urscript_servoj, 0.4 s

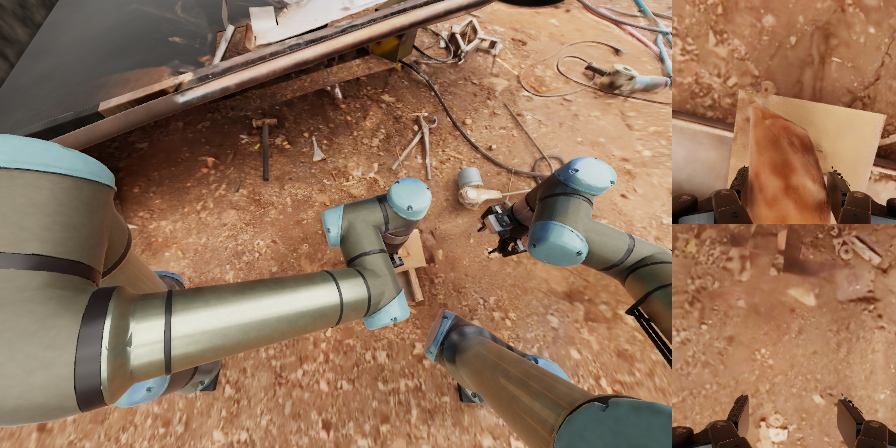R joints 61 -104 136 -122 -91 47, 349 -445 112, 0 0 -100, 97 26 0, 66. L joints 18 -68 98 -121 -90 -4, 305 -130 105, 0 0 -100, 92 38 0, 58. Camera 89 -14 759, 43 3 -90, 3 -100 -2
servoj([1.0604, -1.8115, 2.3752, -2.1361, -1.5827, 0.8151]) # right
rq_move(63) # right
servoj([0.3061, -1.1873, 1.7185, -2.1160, -1.5783, -0.0735]) # left
rq_move(87) # left

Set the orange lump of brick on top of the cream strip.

rq_move(64) # right
servoj([0.3186, -1.0722, 1.5985, -2.1010, -1.5760, 0.1803]) # left
rq_move(204) # left
